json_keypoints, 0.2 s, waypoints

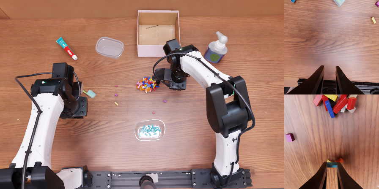R 376 -117 34, -3 -2 -100, 99 -11 -2, 15. L 229 260 140, -1 -1 -100, 5 -100 1, 19. Camera 24 31 909, 34 0 -94, -2 -100 0
{"right": {"points": [379.2, -113.9, 154.2, 358.9, -114.9, 34.7, 393.4, -118.8, 33.9]}, "left": {"points": [230.2, 260.8, 260.3, 229.9, 240.3, 140.5, 228.2, 279.3, 140.1]}}

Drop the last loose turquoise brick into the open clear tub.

{"right": {"points": [378.0, -112.5, 178.6, 365.6, -110.7, 58.2, 396.9, -114.4, 59.1]}, "left": {"points": [230.3, 260.8, 260.3, 230.1, 240.1, 140.4, 228.3, 279.5, 140.1]}}
